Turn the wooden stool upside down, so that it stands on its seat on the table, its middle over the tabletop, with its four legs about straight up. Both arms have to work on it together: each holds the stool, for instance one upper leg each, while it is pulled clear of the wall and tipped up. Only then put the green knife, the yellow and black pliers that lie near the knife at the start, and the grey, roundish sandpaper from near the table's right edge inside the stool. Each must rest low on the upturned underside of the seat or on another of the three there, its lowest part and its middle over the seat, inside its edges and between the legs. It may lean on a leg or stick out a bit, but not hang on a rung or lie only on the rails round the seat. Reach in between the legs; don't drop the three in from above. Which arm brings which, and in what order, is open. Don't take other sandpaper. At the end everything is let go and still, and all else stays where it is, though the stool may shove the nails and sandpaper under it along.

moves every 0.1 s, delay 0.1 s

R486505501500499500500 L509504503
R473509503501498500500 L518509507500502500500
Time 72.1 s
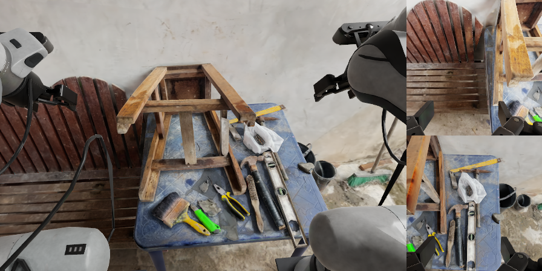C547 R584603380495588547599500511088e584557229 L408600366496586550600501505088e435558216

R450516505502496501500 L533517513500503499500
R433522508502496502500 L546522520500504498500
R423527510502495503500 L555528525500504497500
R420531511502495503500 L559532528500504497500
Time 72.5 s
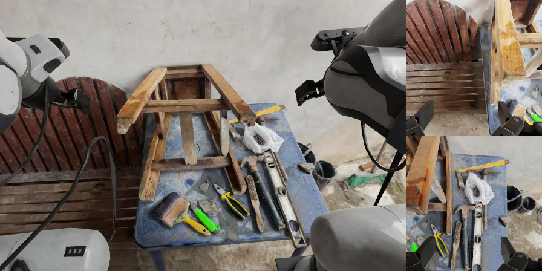C547 R568609382493588548599499517088e586555232 L418606370498587550600502501088e433555218

R420534514502495503500 L556536530500504497500
R422537515502495503500 L553538531500504496500
R431539518501496503500 L543537529500503496500
R439540519501497503500 L535536527499502497500
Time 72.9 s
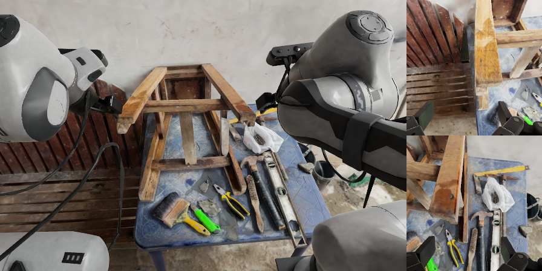C547 R548617385489586550598499522088e588549238 L431615376501587550600501496088e430549225

R456536519 L524530523
R468532518 L518524520
R481520513 L512514514
R488509509 L510506509501499497500
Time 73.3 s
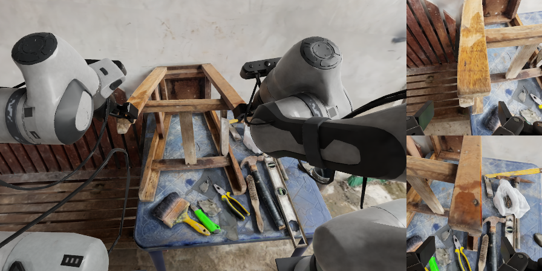C547 R536628389488586550597499525088e585539251 L437625382502588548600501494088e429541235

R492500506 L508500506502499497500
R494496504 L508496505502499497500
R495495503 L508496504502499498500
R496496502 L508496503502499498500
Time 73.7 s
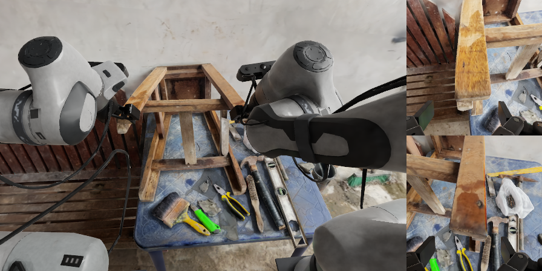C547 R534630390487586550597501525088e584537255 L437627383503588548600500494088e429539238

R498498502 L507497503
L505498502
L502499501
hold
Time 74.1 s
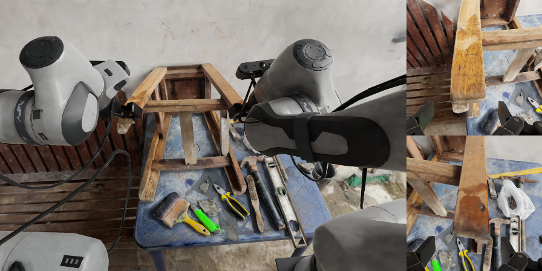C547 R534629391486585550597502524088e584537256 L439626384504587549600499495088e429539238

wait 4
R500506504 L500506505
R499513508 L500513509
R498520511 L501520512
R497525513 L501525513
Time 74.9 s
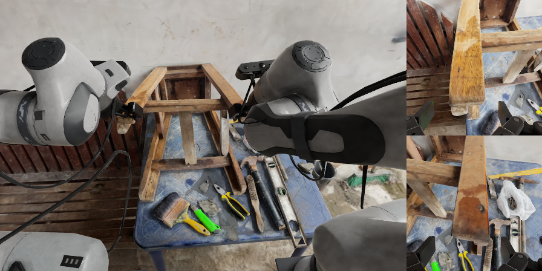C547 R533631393486585551597502524088e582535259 L439627386504586550600499495088e429537241

R497526513 L500528514
R496526514 L500528514
R497518510499500499487 L499520509499500500487
R497510506499499499487 L499512505499500500487
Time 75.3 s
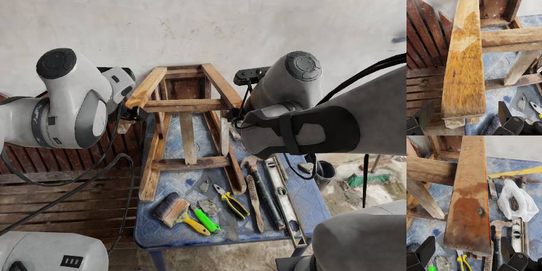C547 R533639396486585550597502523086e579532266 L440635389504587550600499495085e429534249

R498503503500499499489 L498504502499500500490
R499498501 L498498501
R500497500501499499460 L498497501500500500460
R501498499501499499460 L498498500500500500460
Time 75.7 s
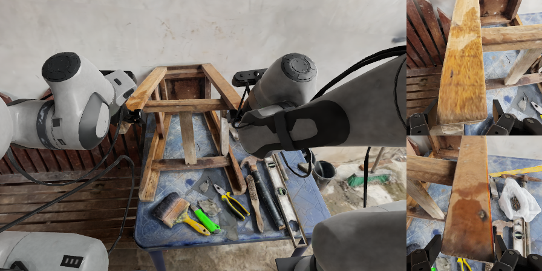C547 R532639397486586550597502523073e578531270 L440636390504587549600498495071e429533252

R501499499500499499460 L498499500500500500460
R501499498500499499460 L498499499500500500460
R498499497500499499460 L500499499500501500460
R498499497500499499460 L500499499500501500460
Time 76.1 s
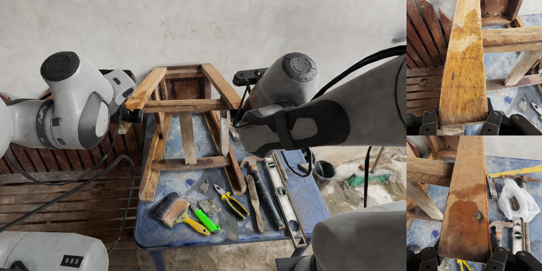C547 R533639397486586550597502523058e578531270 L439636390504587550600498495054e430533252

R498499497500499499460 L500499499500501500460
R498499497
R499499497
R499499497
R499499497
R498492498 L500492500
R498484498 L500484500
R498471499 L500472501
R498458500501499500490 L500459502
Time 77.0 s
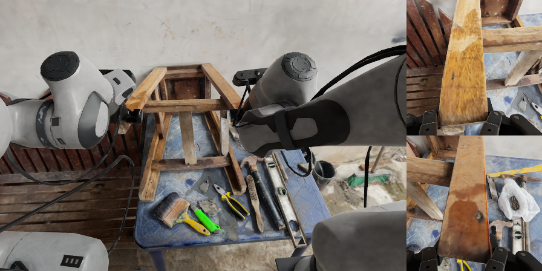C547 R533639397487586549597502522058e578532269 L439635390504587549600498495054e429533251

R498445503503498500490 L500447504502500499490
R498434506505498501490 L500438506503500499490
R498428508506498502490 L500432508505499498490
R498426509506499503490 L500429510506500498490
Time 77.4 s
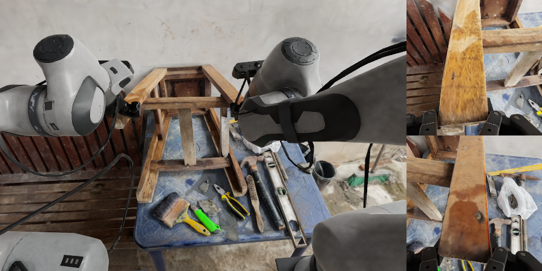C547 R533632397488587547597502522058e579533265 L439629390505588546600497495054e429534249

R498426509506499504490 L500429511506500498490
R498426509506499504490 L500429511506500499490
R498427509506499504490 L500429512506499499490
R498428509505499504490 L500428512506499499490
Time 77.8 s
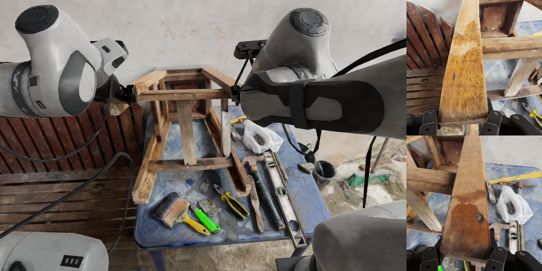C547 R532617399486586549597503522056e582535259 L439615392506588548600495495054e428536244

R498428510505499504490 L499428513507499499490
R498428510505499504490 L499427514507499499490
R497427511506499504490 L498426515507499499490
R497427512506499504490 L498426516507499498490
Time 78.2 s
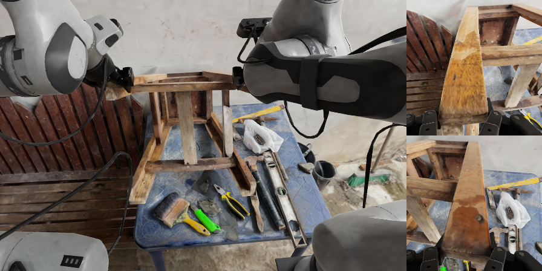C547 R532606401485586550598505522056e583536258 L439604394508587549600494496054e428536243

R497427513506500504490 L498426516507498498490
R497427513506500503490 L498427517507498499490
R498430514506500503490 L499429518507498499490
R498431515506500503490 L499431519507498499490
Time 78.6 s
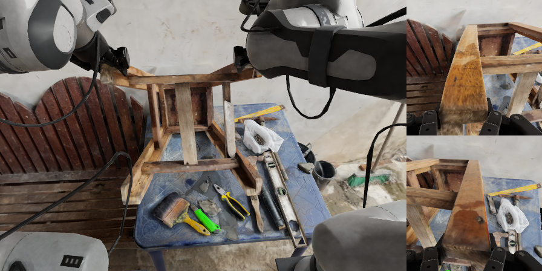C547 R532592404483584551598507521056e583536258 L439591397509586551600491496054e428536243

R498434516506500503490 L499434521507498499490
R497436517506500504490 L498435522507497499490
R497439518506500504490 L498438522507497499490
R496440518506500504490 L497439523507497499490
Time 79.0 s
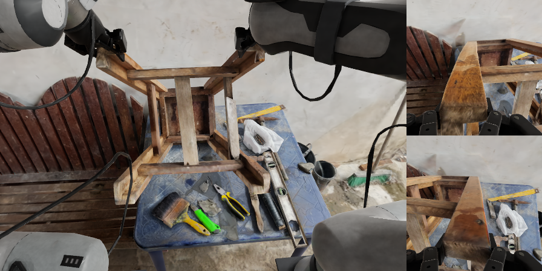C547 R532584406483583552598508520056e583535259 L439583399510585552599490497054e428536245

R496441519506500504490 L497441523507496499490
R495441519506501504490 L496441523507496499490
R495442519507501504490 L497441524508496499490
R495442520507501504490 L496441524508496499490
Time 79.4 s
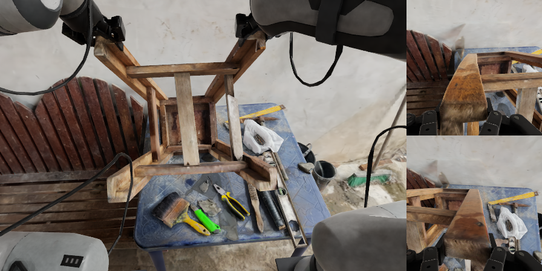C547 R531578410482583553598509519056e582534262 L439578402511584552599489498054e428534248

R495443520508501504490 L496442524509496499490
R495442520508501504490 L496441524509495499490
R495441519509501504490 L497441522510495499490
R495441517509501504490 L497441521510495499490
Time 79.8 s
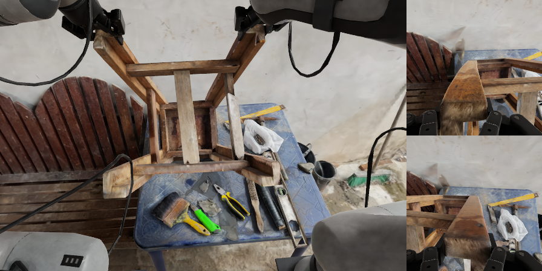C547 R531576413482583553598510518056e581533265 L438576406511584553599488498054e428533251

R496442515509501504490 L497442519510495499490
R496443514509501504490 L497443518510495499490
R496442512509501504490 L497442516509496499490
R496440511509501503490 L498441515509496499490
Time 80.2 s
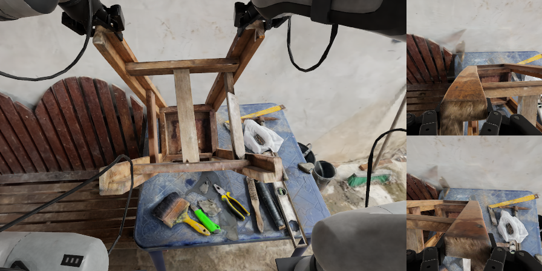C547 R531574415482583553598510518056e581532266 L438574407511584553599488499054e428533253

R497439510509501503490 L498439514509496499490
R497437510510501503490 L498438514510496499490
R497436510510500503490 L498437514510496499490
R497435511510500503490 L498437514510496499490
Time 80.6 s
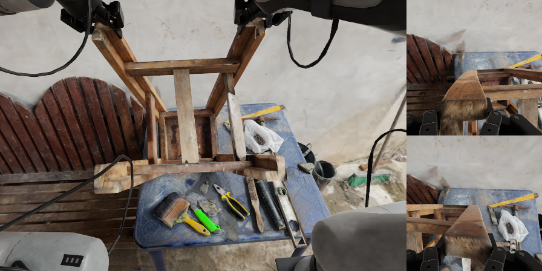C547 R531573414482583552598511517056e581532267 L438573407511584553599488499054e428532253

R497448511510500503490 L498449513510496499490
R497460511510500503490 L498462514510496500490
R496475511510500503490 L498476514510496500490
R496486511510500503490 L498487514510496500490
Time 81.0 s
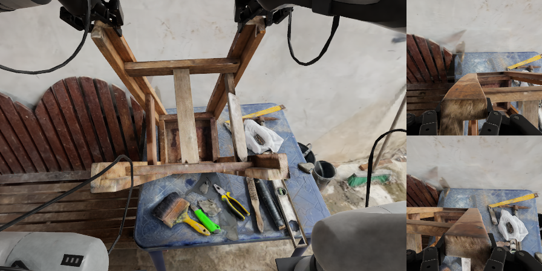C547 R531574414482584552598511516056e580532267 L438574407511585552599487500054e428532253

R496488511511500503490 L498490514511496500490
R497493508510500503490 L498494511510497500490
R498493504507499502490 L499494508508497500490
R499494501505499502490 L500494505506498500490
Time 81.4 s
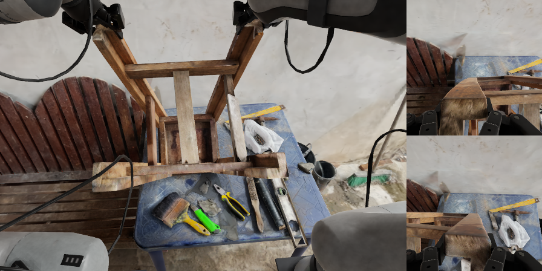C547 R530574417481580557598511517056e580532267 L437575410510582557599487500054e428532253

R500494499504499501490 L501494504505498500490
R500494499503500501490 L502493504504498500490
R501494499503500501490 L502493504504498500490
R501494499503500501490 L502493504504498500490
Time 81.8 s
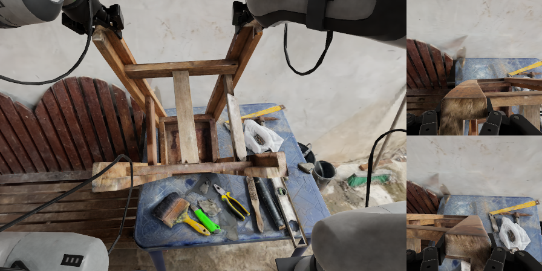C547 R530574417481580557598511517056e580532266 L437575410510581557599487500054e428533253

R501494499503500501490 L502493504504498500490
R501494499 L502493504504498500490
R501494499 L502493504503498500490
R501494499 L502493504503498500490
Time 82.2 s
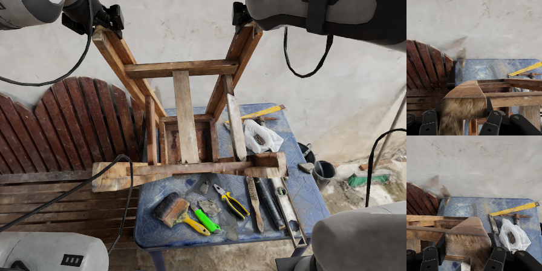C547 R530574417481578559598511517056e580533266 L437575410510581558599487500054e428533252

R500494499 L501494504
R500494500 L501494504
R500494500 L501494504
R500494500 L501494505
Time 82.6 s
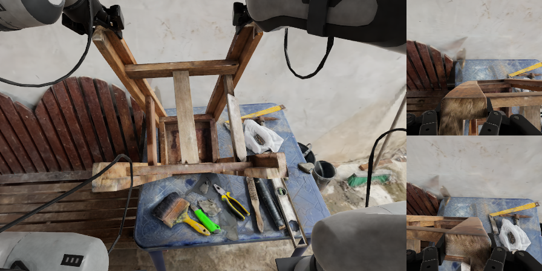C547 R530574417481578559598511517056e580533266 L437574410510580559599487500054e428533252

R500494500 L501494505
R499495503 L500495507502497500490
R497496506501499501490 L498496510503497499490
R495497513 L496497517503496499490
R493498521502499501490 L494498525503496499490
R491500532502500502490 L492500536503496499490
R489502542 L490502546502496499490
R489504554 L489504558502496499490
